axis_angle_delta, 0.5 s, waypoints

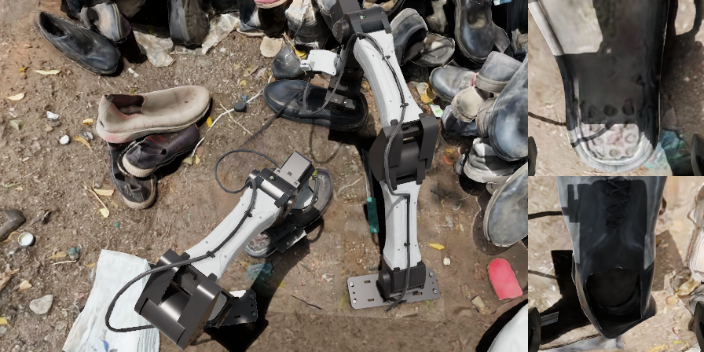R 452 -151 119, 3 1 -100, 93 -38 3, 98. L 165 49 80, 2 -2 -100, -87 -50 -1, 98. Camera -64 93 1063, 33 -4 -94, -12 -99 0

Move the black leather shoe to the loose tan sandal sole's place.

right position: 0.1 1.0 -2.5; rotation: 0.50 0.32 0.80 0.1
left position: -0.5 0.9 -2.0; rotation: 0.68 0.68 -0.27 1.9
